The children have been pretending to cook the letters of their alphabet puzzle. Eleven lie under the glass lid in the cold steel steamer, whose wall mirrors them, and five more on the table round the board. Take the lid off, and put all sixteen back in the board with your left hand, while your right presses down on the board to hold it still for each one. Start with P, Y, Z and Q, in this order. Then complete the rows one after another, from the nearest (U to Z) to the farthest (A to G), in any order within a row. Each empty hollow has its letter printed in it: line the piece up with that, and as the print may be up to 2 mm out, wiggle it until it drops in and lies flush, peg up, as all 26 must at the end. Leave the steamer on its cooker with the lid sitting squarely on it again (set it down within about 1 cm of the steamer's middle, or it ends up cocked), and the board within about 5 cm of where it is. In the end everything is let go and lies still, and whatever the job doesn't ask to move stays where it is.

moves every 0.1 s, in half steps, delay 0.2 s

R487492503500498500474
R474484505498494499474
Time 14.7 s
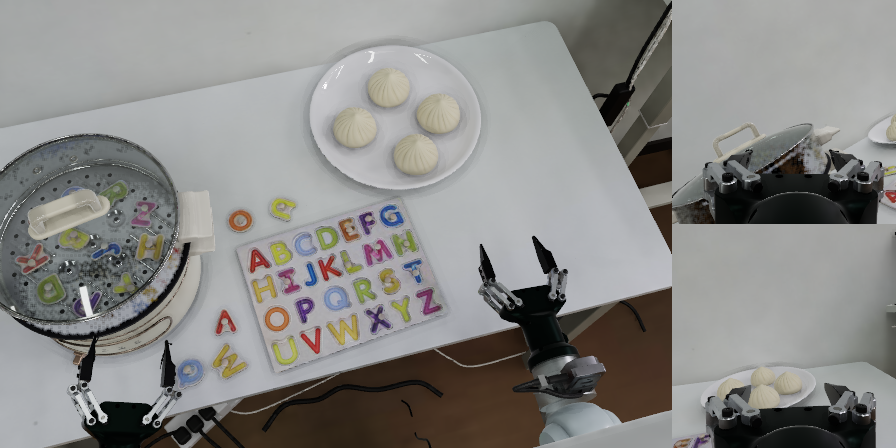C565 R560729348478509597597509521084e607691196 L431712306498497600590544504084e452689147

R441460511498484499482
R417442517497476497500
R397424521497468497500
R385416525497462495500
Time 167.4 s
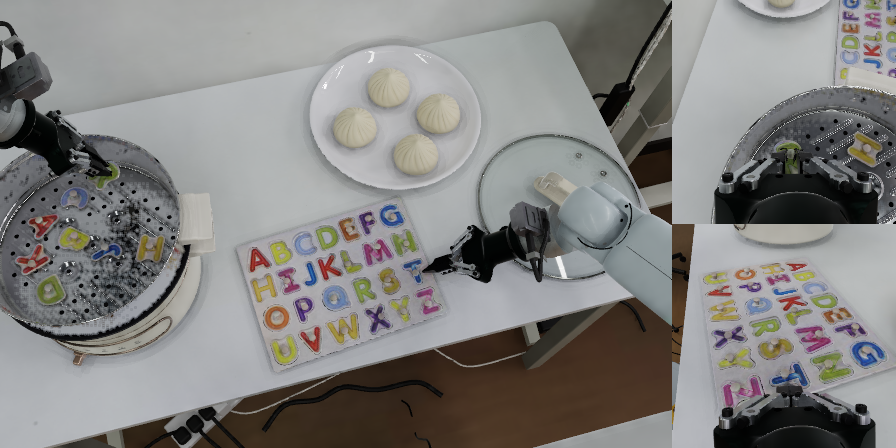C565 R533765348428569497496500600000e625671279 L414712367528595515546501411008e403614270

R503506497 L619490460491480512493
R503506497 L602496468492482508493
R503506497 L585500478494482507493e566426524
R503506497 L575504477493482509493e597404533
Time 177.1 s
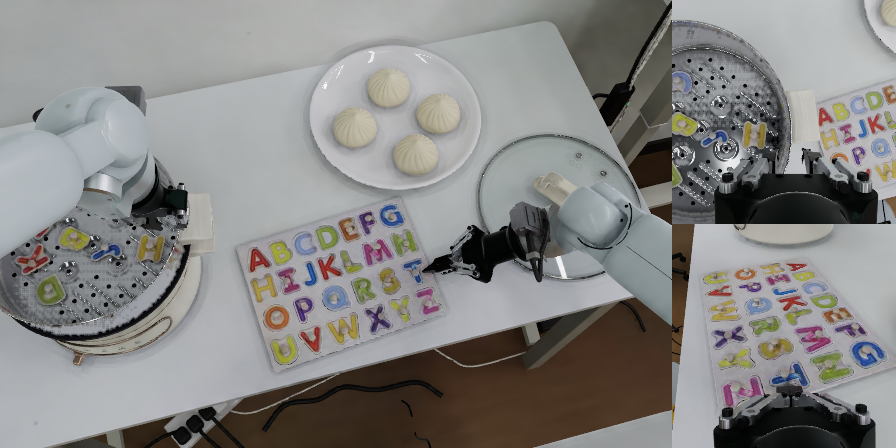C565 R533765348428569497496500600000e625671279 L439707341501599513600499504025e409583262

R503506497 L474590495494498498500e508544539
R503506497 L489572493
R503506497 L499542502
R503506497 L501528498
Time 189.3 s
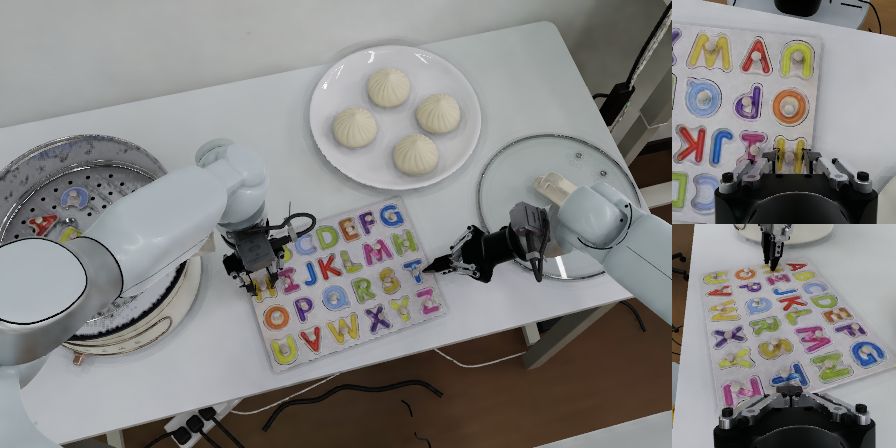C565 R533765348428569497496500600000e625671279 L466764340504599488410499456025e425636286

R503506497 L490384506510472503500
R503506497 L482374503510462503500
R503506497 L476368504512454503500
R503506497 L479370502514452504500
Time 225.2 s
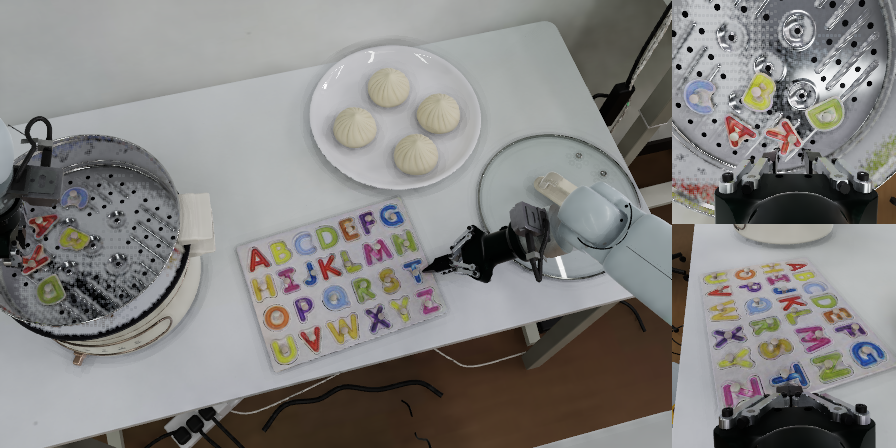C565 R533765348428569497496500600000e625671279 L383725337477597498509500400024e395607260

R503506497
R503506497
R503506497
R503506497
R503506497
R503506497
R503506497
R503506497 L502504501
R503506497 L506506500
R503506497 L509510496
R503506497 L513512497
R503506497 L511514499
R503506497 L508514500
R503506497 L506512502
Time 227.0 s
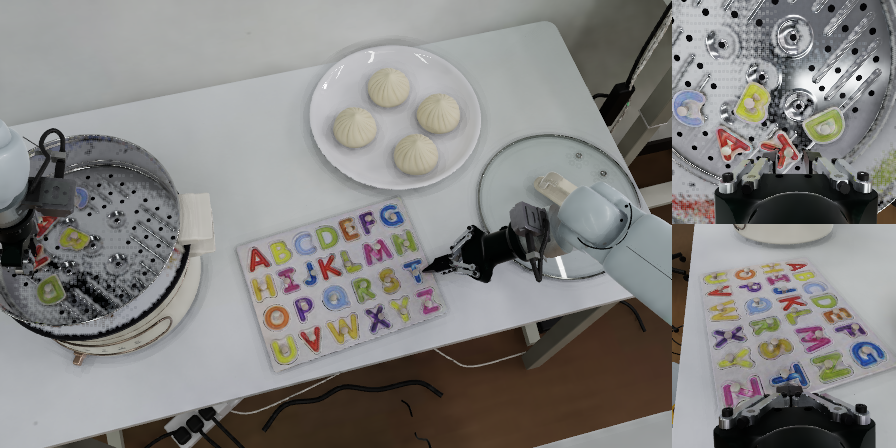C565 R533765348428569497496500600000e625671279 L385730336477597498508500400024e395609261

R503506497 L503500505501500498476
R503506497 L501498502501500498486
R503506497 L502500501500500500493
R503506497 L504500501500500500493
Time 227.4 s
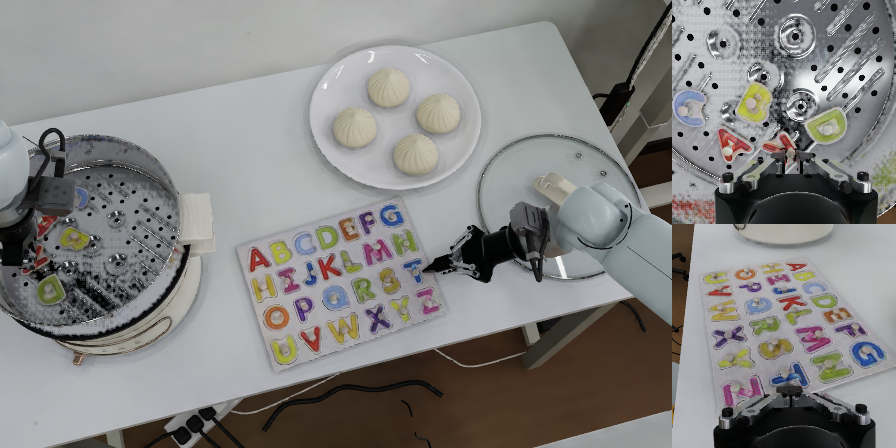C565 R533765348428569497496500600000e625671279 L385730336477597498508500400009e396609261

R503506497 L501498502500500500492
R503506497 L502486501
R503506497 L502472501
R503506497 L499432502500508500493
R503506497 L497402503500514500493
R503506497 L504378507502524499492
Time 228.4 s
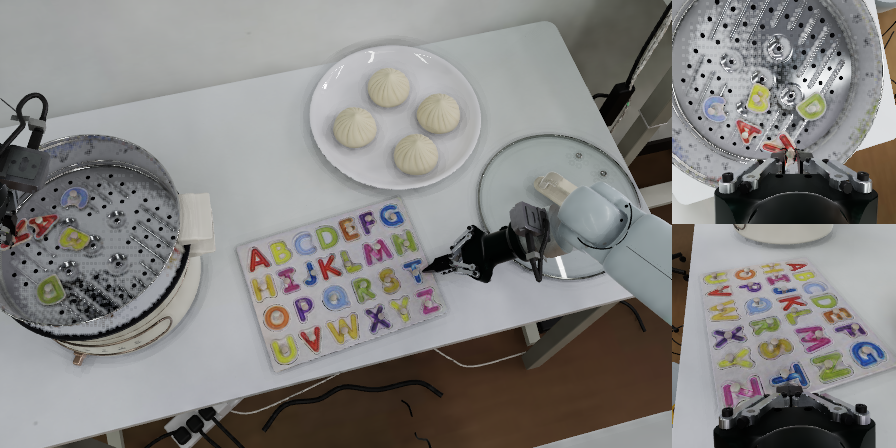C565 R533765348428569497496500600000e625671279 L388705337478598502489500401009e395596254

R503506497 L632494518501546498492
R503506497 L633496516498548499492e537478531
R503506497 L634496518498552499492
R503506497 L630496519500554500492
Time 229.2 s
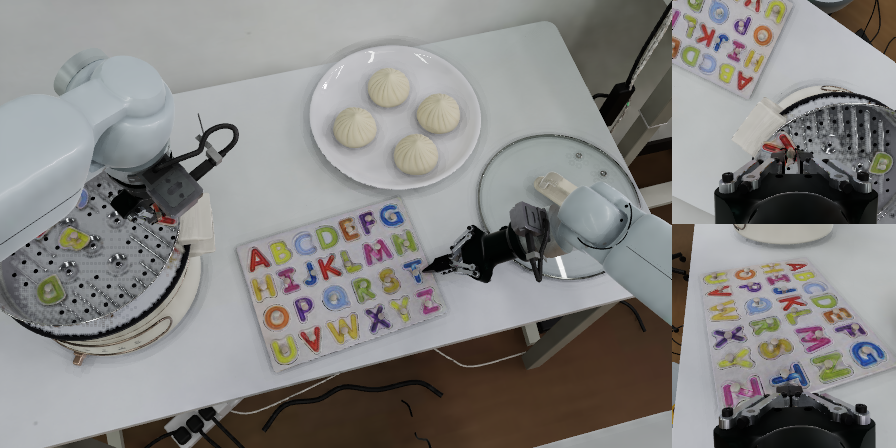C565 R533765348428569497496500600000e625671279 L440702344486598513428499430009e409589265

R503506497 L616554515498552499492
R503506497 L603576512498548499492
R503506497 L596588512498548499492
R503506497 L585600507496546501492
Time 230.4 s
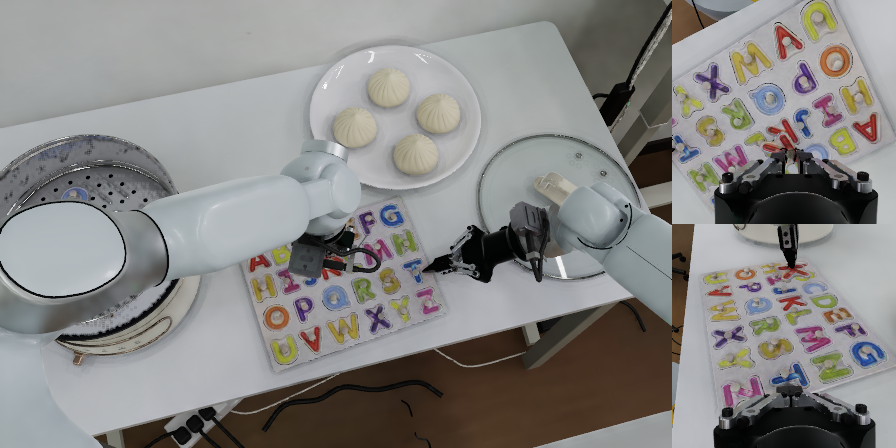C565 R533765348428569497496500600000e625671279 L491753350501599516402498518009e436624291

R503506497 L499526502
R503506497 L499510502
R503506497 L498504501
R503506497
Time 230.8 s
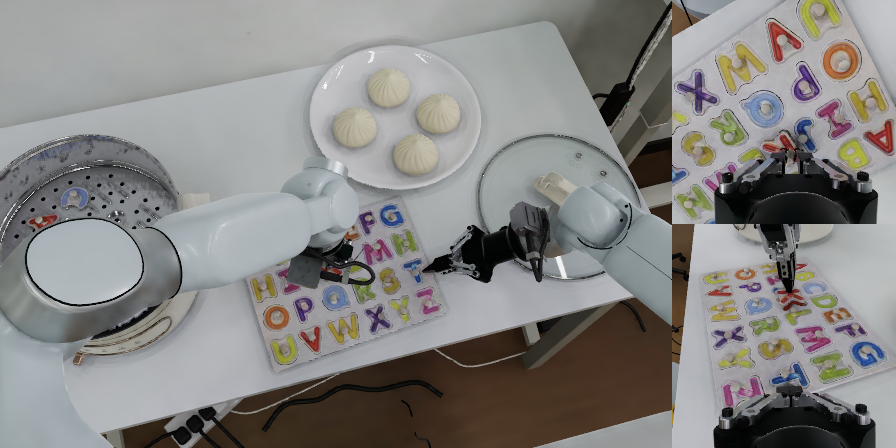C565 R533765348428569497496500600000e625671279 L491762350501599514402498521009e437633291

R503506497
R503506497
R503506497
R503506497
R503506497
R503506497
R503506497
R503506497
R503506497
R503506497
R503506497 L500500500502498501492
R503506497 L499502502
R503506497 L499504498504498501492
R503506497 L498506499
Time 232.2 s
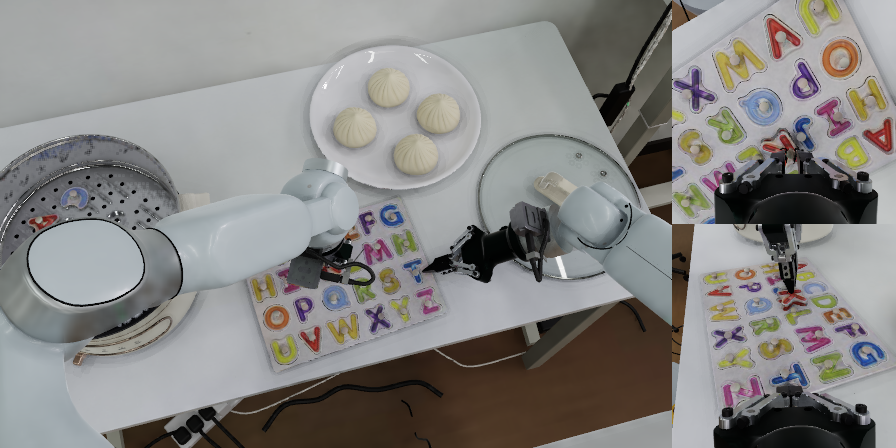C565 R533765348428569497496500600000e625671279 L491762351501599516402498520009e438633291

R503506497 L499506498
R503506497 L496504501
R503506497 L497502503
R503506497 L497502503e493512496
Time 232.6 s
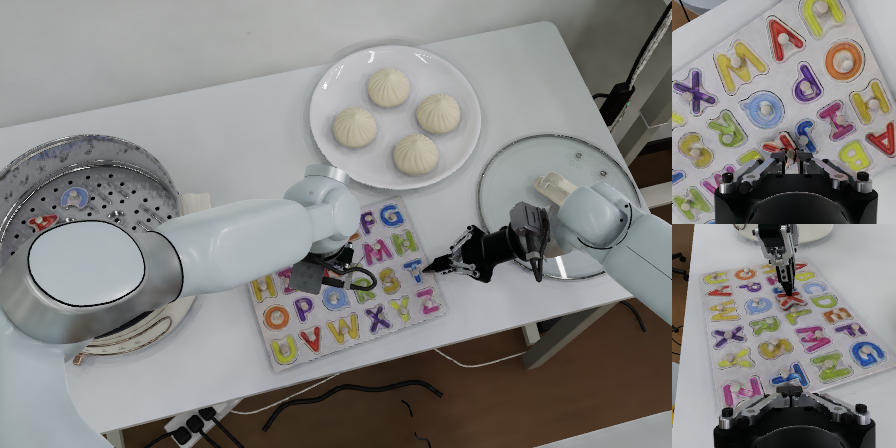C565 R533765348428569497496500600000e625671279 L491763350500599517402497520009e437633291

R503506497 L498504501e493512496
R503506497
R503506497
R503506497 L499502502
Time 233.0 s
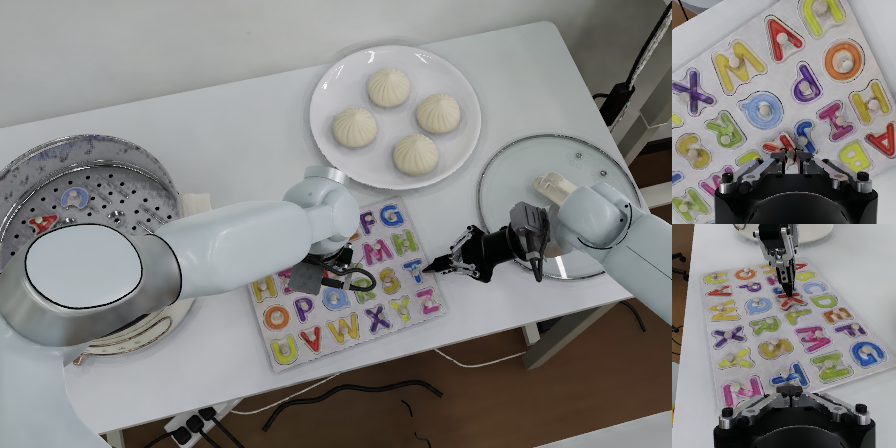C565 R533765348428569497496500600000e625671279 L491763350500599517402497520009e437635291

R503506497 L499502504
R503506497 L498500506
R503506497 L501500504
R503506497 L504500501
R503506497 L501502502502500499492
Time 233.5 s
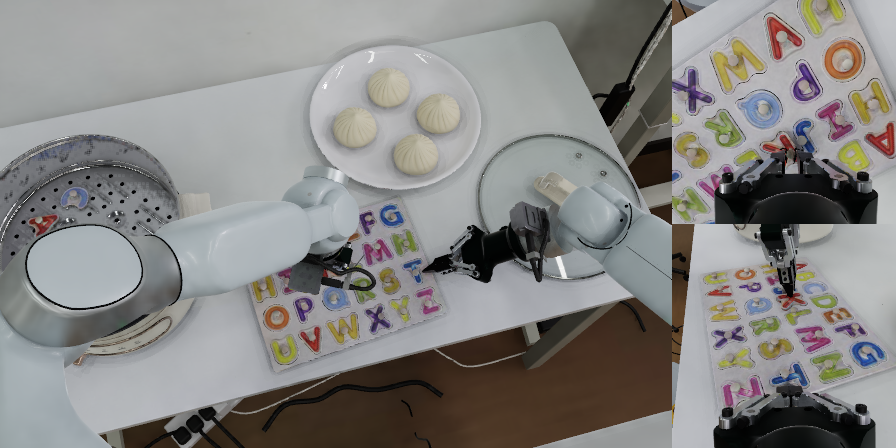C565 R533765348428569497496500600000e625671279 L491764351500598517402497519009e437635291

R503506497 L499502502504500499492
R503506497 L500502500505500497492
R503506497 L502502499505500497492
R503506497 L501502498505500497492
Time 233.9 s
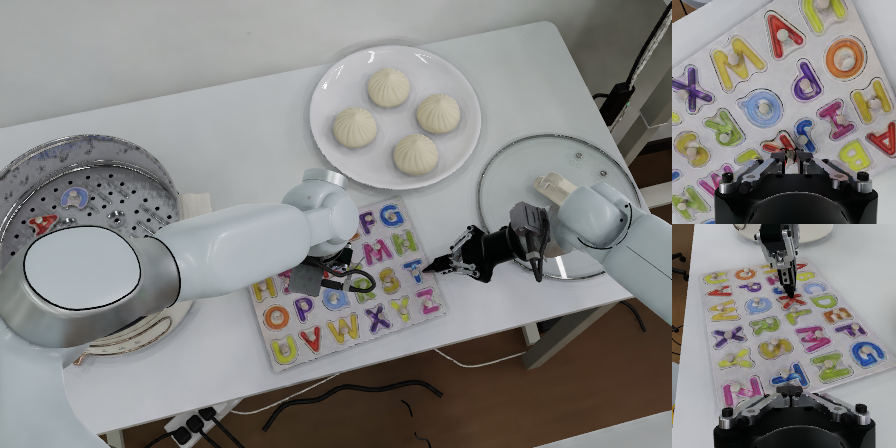C565 R533765348428569497496500600000e625671279 L491764351501598519402497519009e436635290

R503506497 L500502500505500497492
R503506497
R503506497
R503506497
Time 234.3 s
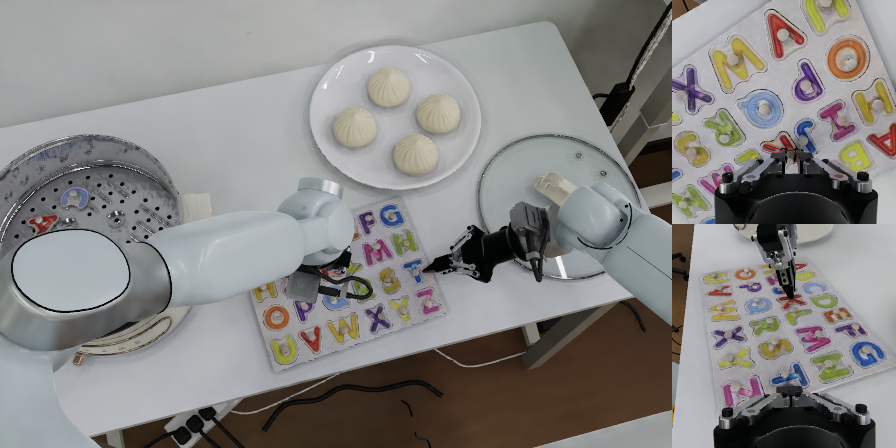C565 R533765348428569497496500600000e625671279 L491764351503597522402498519009e434636290

R503506497
R503506497
R503506497
R503506497
R503506497
R503506497
R503506497
R503506497
R503506497
R503506497
R503506497 L500500500500500500517
R503506497 L500500500500500500517
R503506497 L500500500500500500514
R503506497
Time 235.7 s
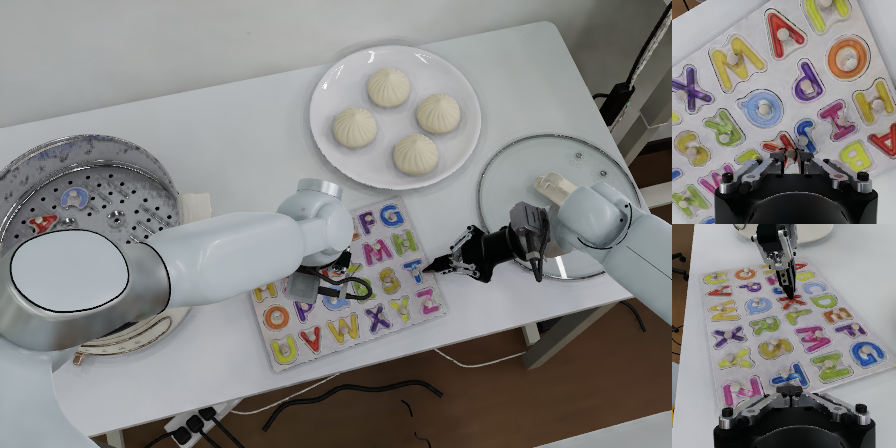C565 R533765348428569497496500600000e625671279 L491764351503597523402499519016e434636290

R503506497
R503506497
R503506497
R503506497 L499486498
R503506497 L498470499
R503506497 L493430504
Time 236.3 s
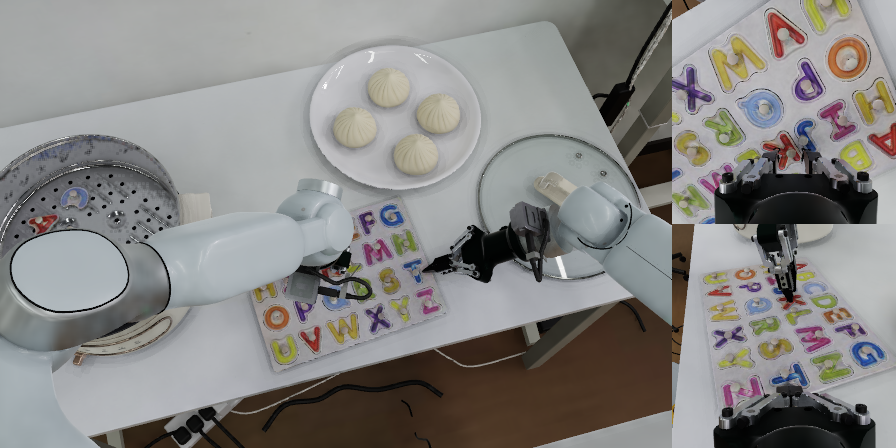C565 R533765348428569497496500600000e625671279 L491764351503597522402499519024e433635290

R503506497 L488400507
R503506497 L460384510500498500500
R503506497 L438382508500496500500
R503506497 L420384511500494500500
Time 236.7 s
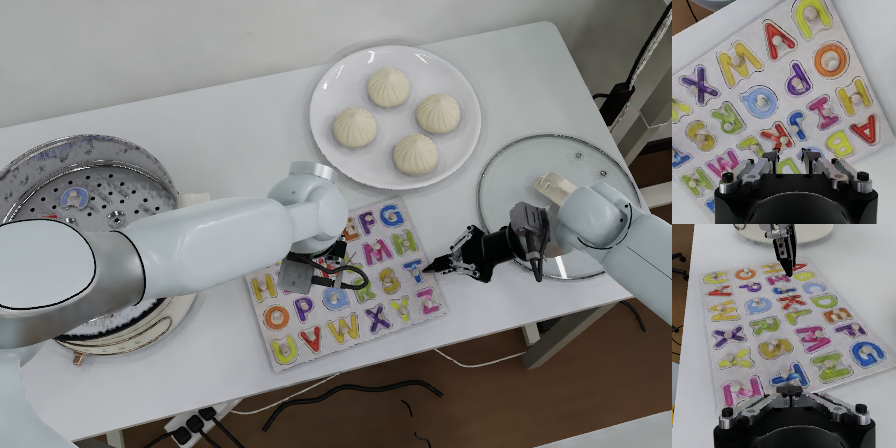C565 R533765348428569497496500600000e625671279 L488751350503598521402499519024e428626288

R503506497 L423384510498496499500
R503506497 L420386511498496501500
R503506497 L418386513
R503506497 L409398513500496500500
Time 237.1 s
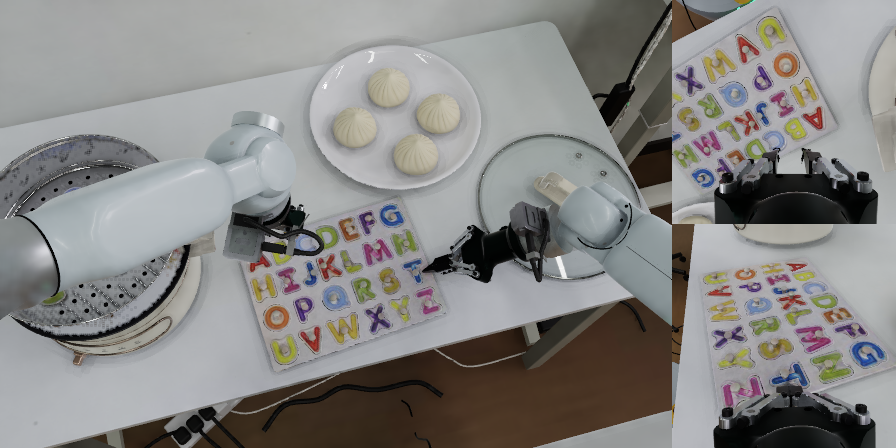C565 R533765348428569497496500600000e625671279 L473729351502598519401499515024e417611280

R503506497 L404408511498494499500e500392456
R503506497 L391426512498492499500e554354469
R503506497 L367434517500494506500
R503506497 L346458516498492508500
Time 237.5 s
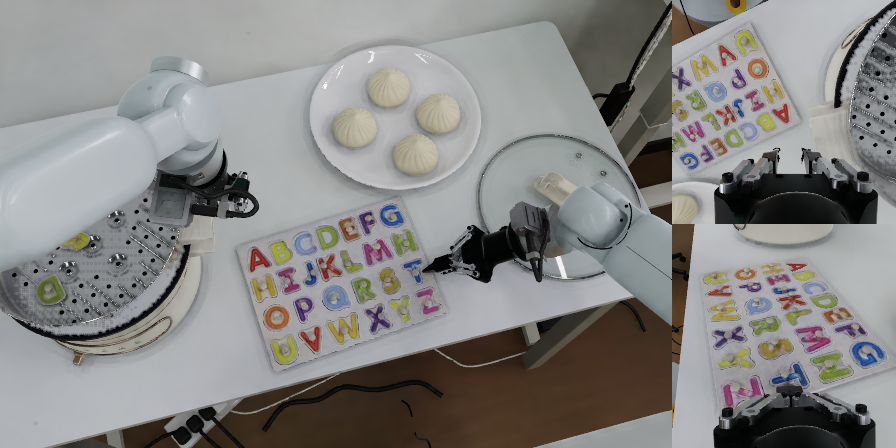C565 R533765348428569497496500600000e625671279 L456711352504599516401502513024e413595272

R503506497 L349476513496492505500e562448502
R503506497 L345486513498492506500
R503506497 L349490513499492504500
R503506497 L356494512497494503500
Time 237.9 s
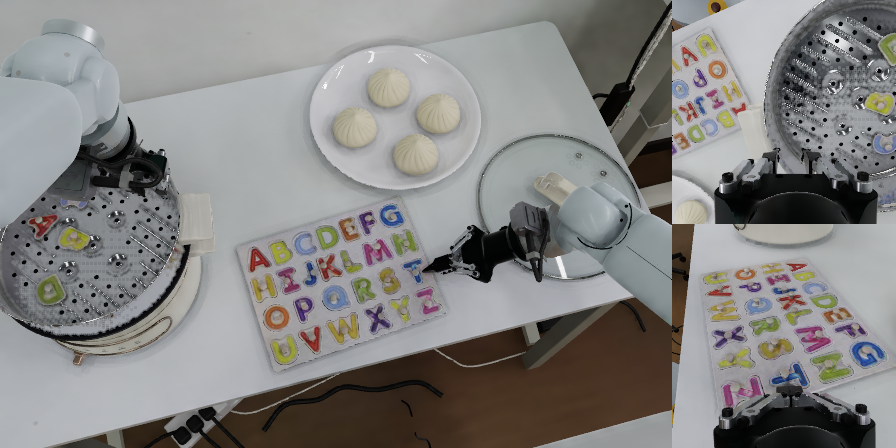C565 R533765348428569497496500600000e625671279 L430705354503599515400502509024e426578271

R503506497 L356500510497494503500
R503506497 L356506512497494503500
R503506497 L358514511497494503500
R503506497 L396556509499494504500
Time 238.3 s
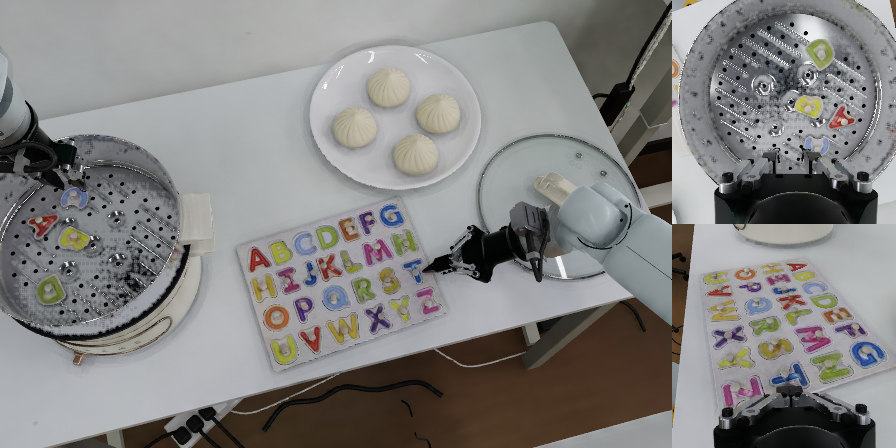C565 R533765348428569497496500600000e625671279 L402704356502599513400502505024e427583275

R503506497 L432594506
R503506497 L475596499498498499500
R503506497 L494576500
R503506497 L502542507
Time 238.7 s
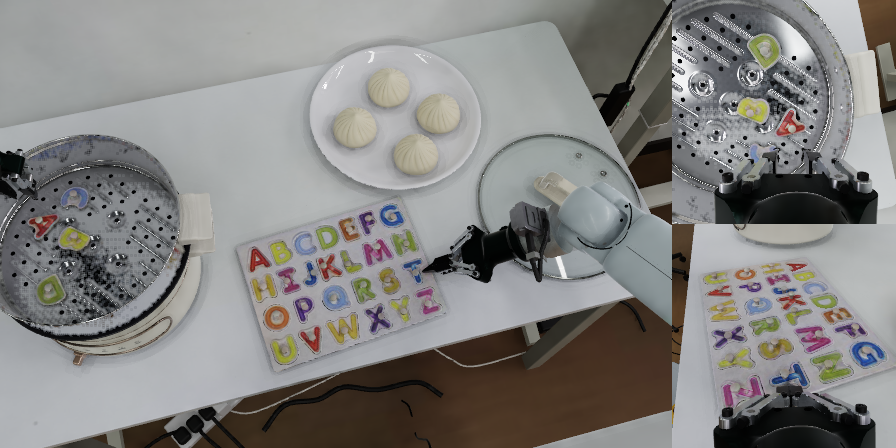C565 R533765348428569497496500600000e625671279 L384717356501599511400500502024e422597280

R503506497 L503526505e511522513
R503506497 L501510504e512510509
R503506497
R503506497
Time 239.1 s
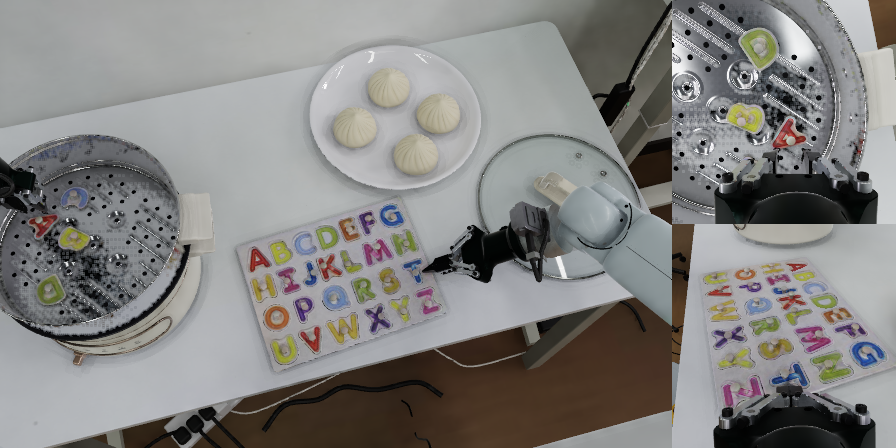C565 R533765348428569497496500600000e625671279 L384725357501599511400501501024e422604282

R503506497 L501498502
R503506497 L501498502
R503506497
R503506497
R503506497
R503506497
R503506497
R503506497
R503506497
R503506497
R503506497 L501502496
R503506497 L502506492
R503506497 L499510487
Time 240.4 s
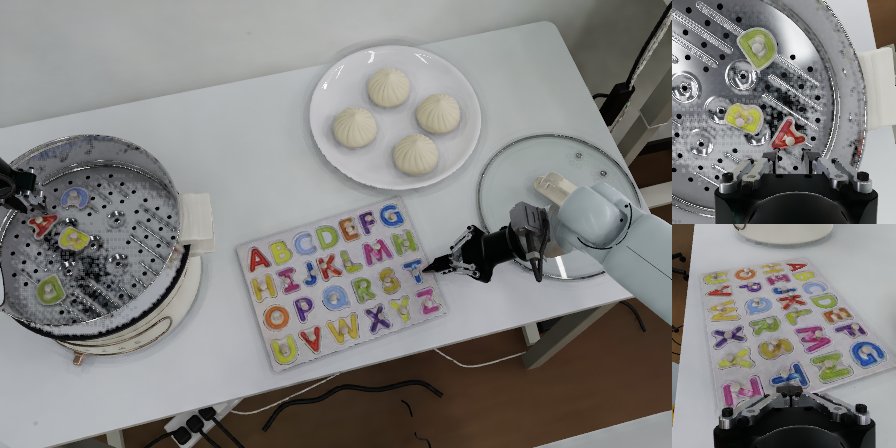C565 R533765348428569497496500600000e625671279 L384726357501599511400501502024e423605282

R503506497 L499512487
R503506497 L499514489
R503506497 L498514491
R503506497 L498514493
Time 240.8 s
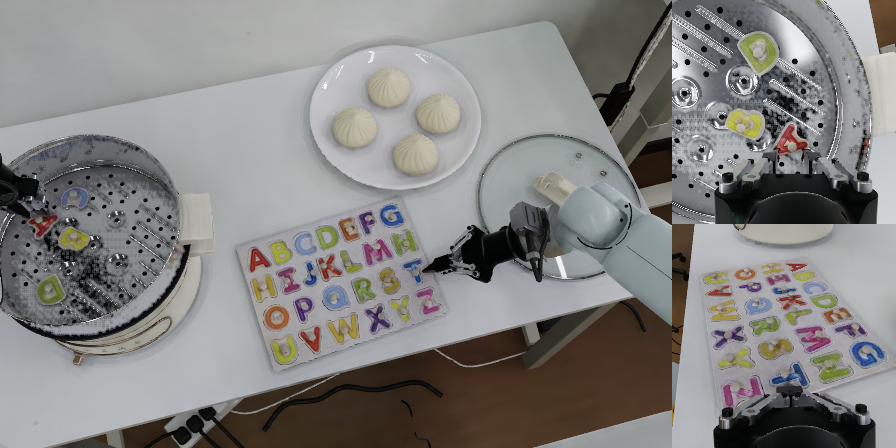C565 R533765348428569497496500600000e625671279 L384727355501599511400500502024e423604282

R503506497 L498516493
R503506497 L499514496
R503506497 L498510499
R503506497 L498506499498498499476
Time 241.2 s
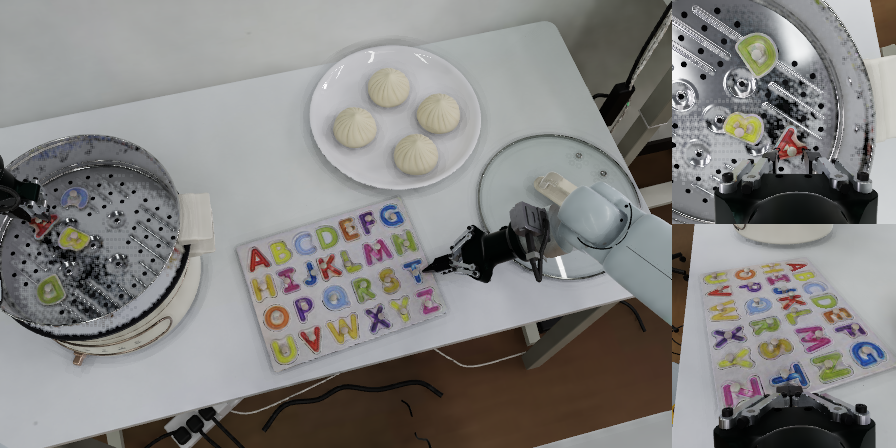C565 R533765348428569497496500600000e625671279 L384729355501599511400500502024e422605282

R503506497 L499506498498498499476
R503506497 L499506498500500500486
R503506497 L501504498500500500493
R503506497 L501504496498500499493
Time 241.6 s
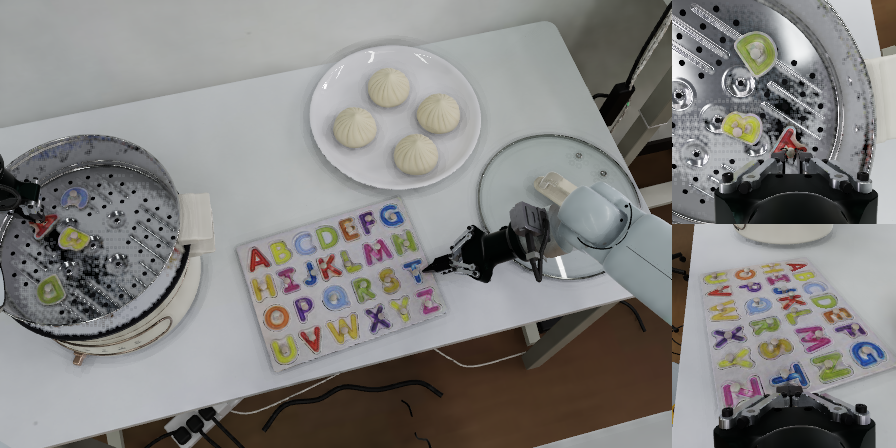C565 R533765348428569497496500600000e625671279 L384730355501599511400500502008e422606282

R503506497 L501504496498500499493
R503506497 L499490496
R503506497 L499476496
R503506497 L500436500506500500493
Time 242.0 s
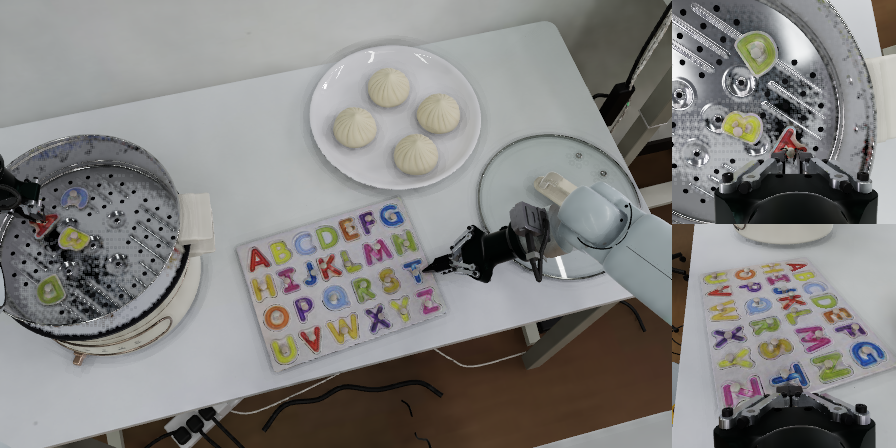C565 R533765348428569497496500600000e625671279 L384730355501599511400501502008e422606282

R503506497 L496402505513500499493
R503506497 L505376504521498499493
R503506497 L516370500525496499493
R503506497 L569414496526490497493
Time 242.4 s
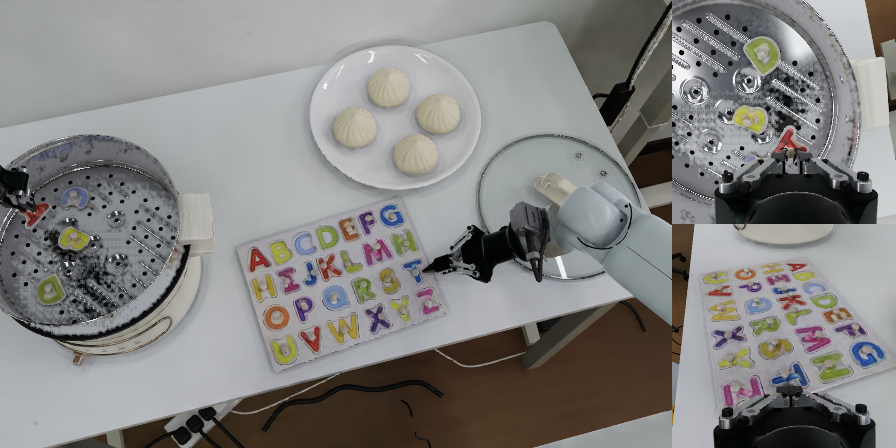C565 R533765348428569497496500600000e625671279 L384717355501599517400501502008e423594278

R503506497 L611460495528488497493
R503506497 L645496484523484492493
R503506497 L644500483523478492493e495450449
R503506497 L639502486521472493493e485468456
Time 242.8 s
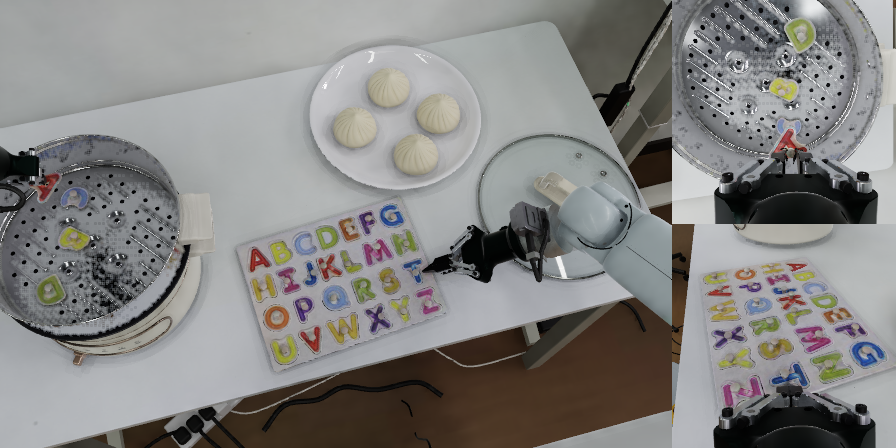C565 R533765348428569497496500600000e625671279 L395702357500594535400501496008e425575268

R503506497 L648500489520468489493
R503506497 L648500491513462489493
R503506497 L642502487508458488493e508506510
R503506497 L641512493501456488493e496530528
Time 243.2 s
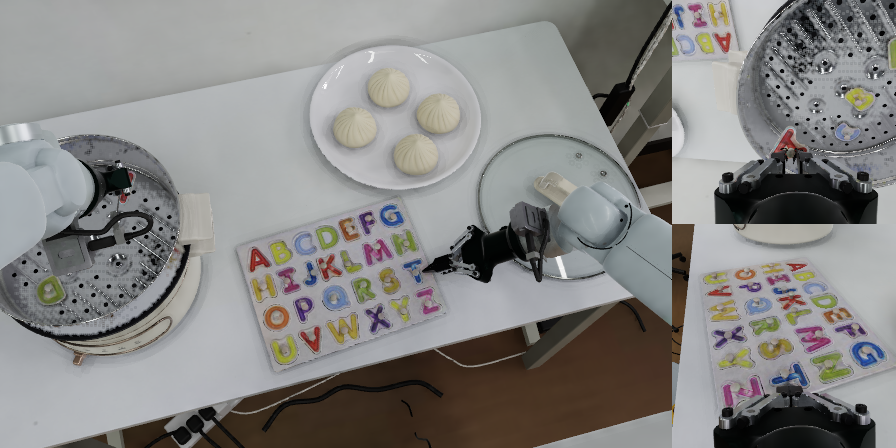C565 R533765348428569497496500600000e625671279 L425702355493586550405510470008e426568262

R503506497 L641526493497452482493
R503506497 L623562496488452482493
R503506497 L598588500484452483493e510602584
R503506497 L557616503476454483493e485632579
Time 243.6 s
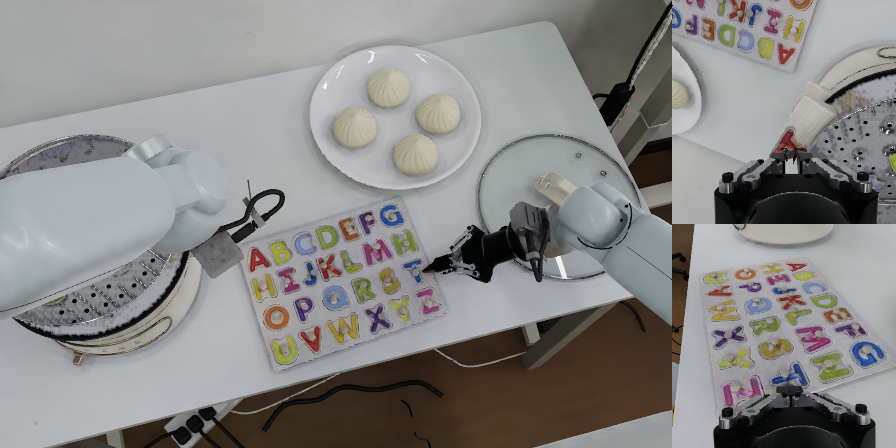C565 R533765348428569497496500600000e625671279 L450706353483587546423517439008e429574269

R503506497 L535630501471454478493
R503506497 L511632507470456479493
R503506497 L506632508470462481493e498648545
R503506497 L500628508471468484493e499654533
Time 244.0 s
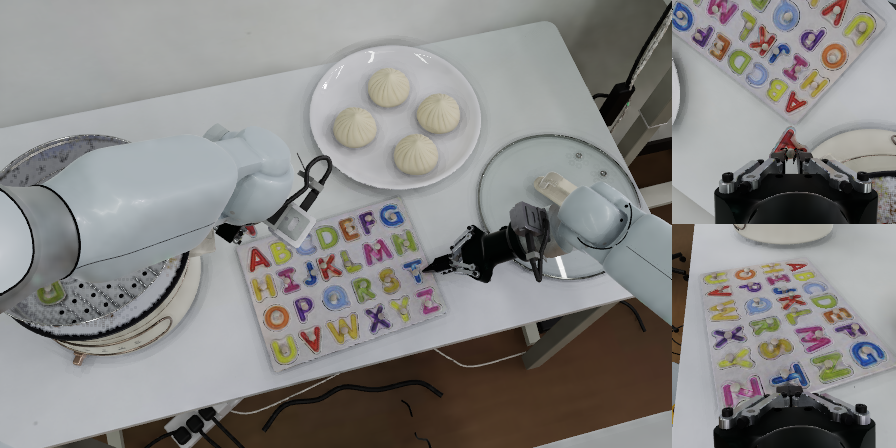C565 R533765348428569497496500600000e625671279 L461729351483596522450511414008e430597283

R503506497 L500626506473472484493
R503506497 L500598508482480489493
R503506497 L499574510489488493493
R503506497 L498544508495494496493e506558500
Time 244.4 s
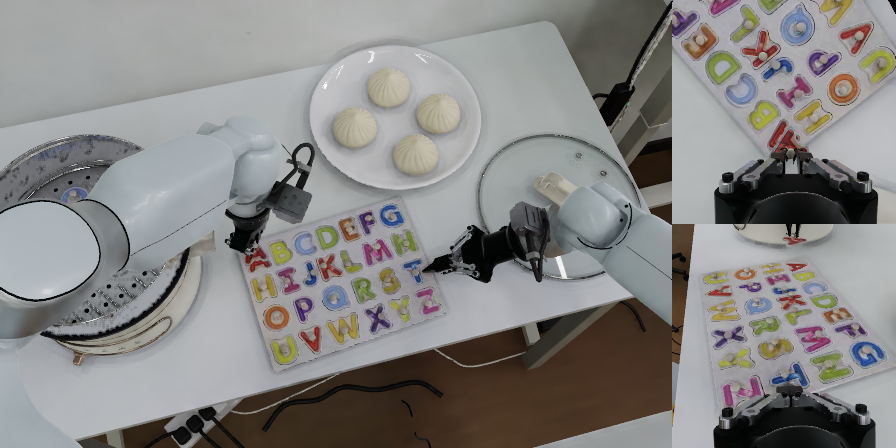C565 R533765348428569497496500600000e625671279 L462754351492600499469497405008e432623289

R503506497 L498526506e497540497
R503506497 L501510504
R503506497 L497502503
R503506497 L495500503
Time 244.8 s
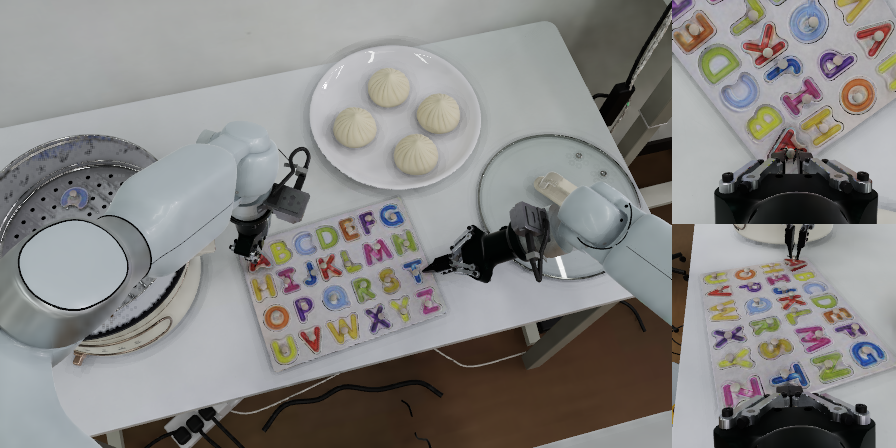C565 R533765348428569497496500600000e625671279 L463762352494600495473494404008e434634290

R503506497 L495500503
R503506497 L495500503
R503506497 L497500503
R503506497
R503506497
R503506497
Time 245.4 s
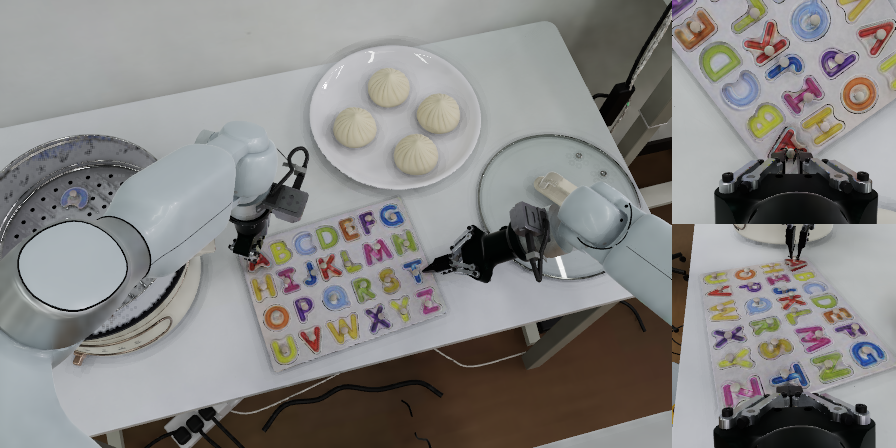C565 R533765348428569497496500600000e625671279 L462762352494600495473494404008e434635290

R503506497
R503506497
R503506497
R503506497
R503506497
R503506497 L499500502498498501493
R503506497 L499502502
R503506497 L502504501
R503506497 L501504498
R503506497 Le491512495
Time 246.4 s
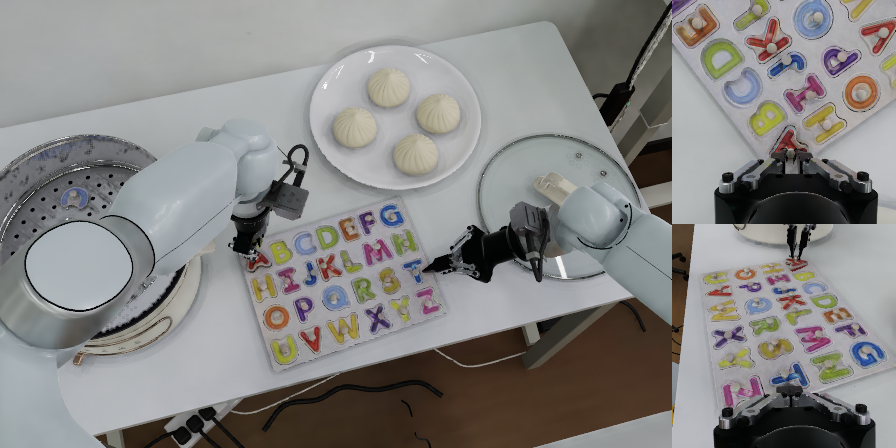C565 R533765348428569497496500600000e625671279 L462762353493600495474493404008e435636290

R503506497 L500502500e491514495
R503506497 L501504498
R503506497
R503506497
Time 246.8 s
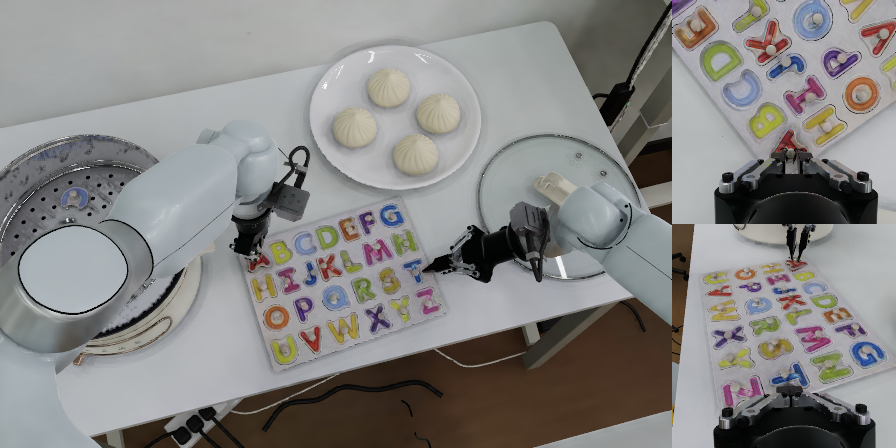C565 R533765348428569497496500600000e625671279 L462763352494600495473493404008e434637290

R503506497 L499502502
R503506497 L499502502
R503506497
R503506497 L501500502
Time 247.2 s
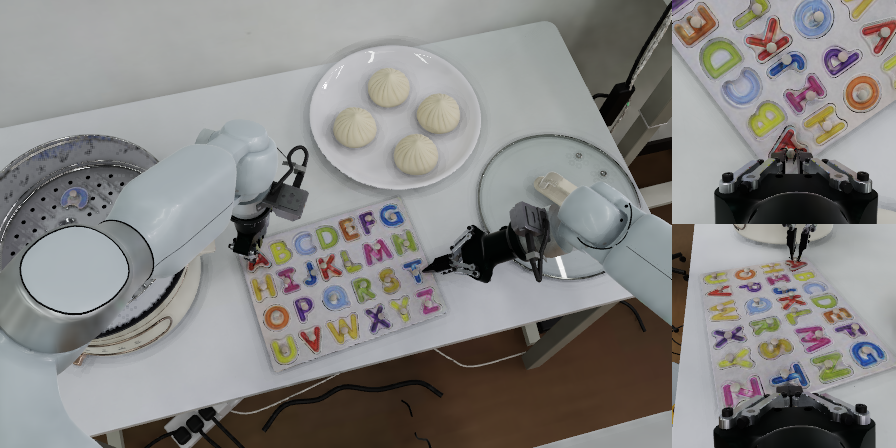C565 R533765348428569497496500600000e625671279 L462763352493600494474493404008e434637290

R503506497 L499502502504500501493
R503506497 L498502499
R503506497 L501502498504500501493
R503506497 L502502501505500504493
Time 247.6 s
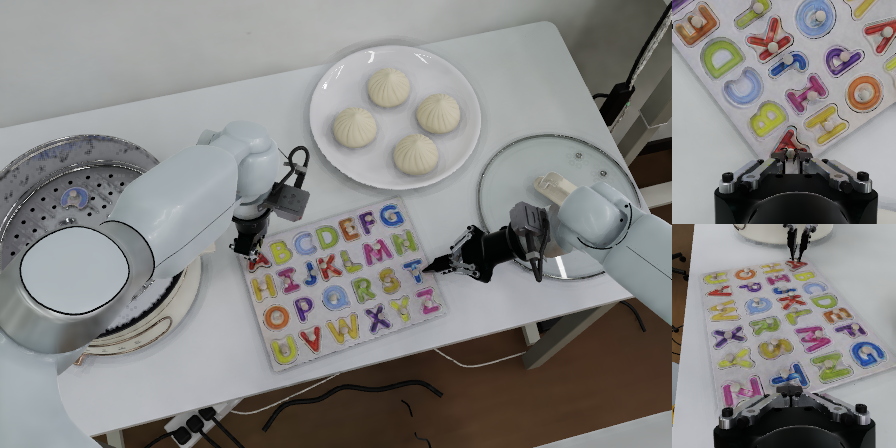C565 R533765348428569497496500600000e625671279 L462763353493600495474494404008e434638289

R503506497 L500502500505500504493e487504494
R503506497 L501502498505500504493e485504494
R503506497
R503506497
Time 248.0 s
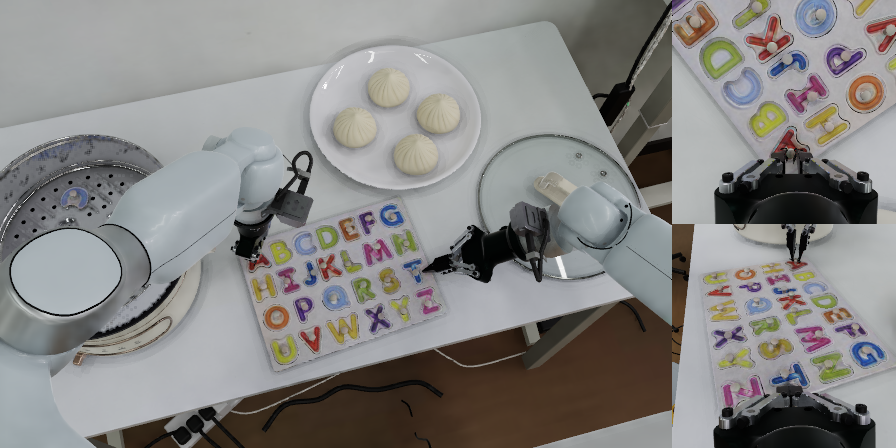C565 R533765348428569497496500600000e625671279 L462764353491600499474496404008e433637289

R503506497
R503506497
R503506497
R503506497
R503506497
R503506497
R503506497
R503506497
R503506497
R503506497
R503506497
R503506497 L500500500500500500518
R503506497 L500500500500500500518
R503506497 L498500501500500500515
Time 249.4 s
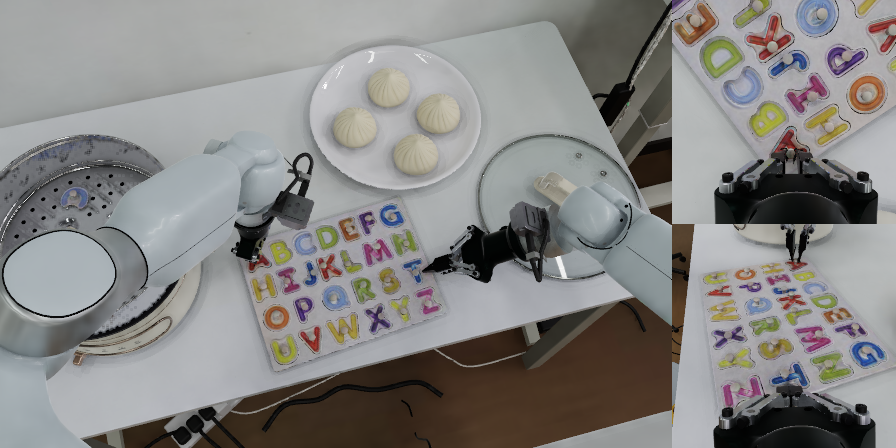C565 R533765348428569497496500600000e625671279 L462764353490600500474497403009e432638289

R503506497
R503506497
R503506497
R503506497
